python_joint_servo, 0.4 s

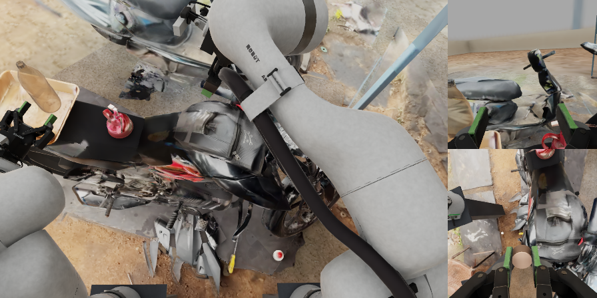R joints 54 3 -32 -83 23 88 -46, 488 15 1327, -10 34 -93, 94 -28 -21, 29. L joints -6 21 53 -137 -117 81 150, 559 517 1106, 89 -45 10, -45 -89 -3, 89. Camera 72 1 1928, 40 -3 -92, -1 -100 2
right.servo_j([0.938, 0.051, -0.550, -1.451, 0.394, 1.535, -0.800])
right.gripper.move(0.029)
left.servo_j([-0.102, 0.361, 0.929, -2.386, -2.044, 1.412, 2.611])
left.gripper.move(0.089)

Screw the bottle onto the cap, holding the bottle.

right.servo_j([0.950, 0.080, -0.534, -1.394, 0.279, 1.510, -0.931])
right.gripper.move(0.000)
left.servo_j([-0.096, 0.480, 0.921, -2.334, -2.223, 1.478, 2.633])
